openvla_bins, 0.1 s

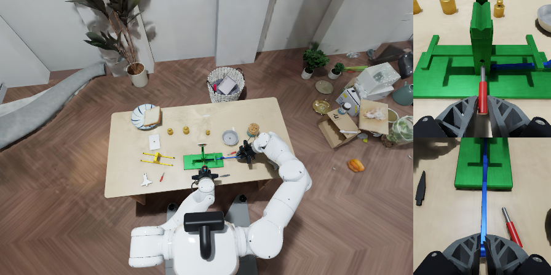R 195 121 1333, -57 40 72, -7 -89 44, 6. L -14 191 1277, -6 -32 95, 100 -6 4, 9. Camera 1289, 0 -44 -90

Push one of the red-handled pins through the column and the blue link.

126 128 128 128 128 128 0 128 128 128 128 128 128 0
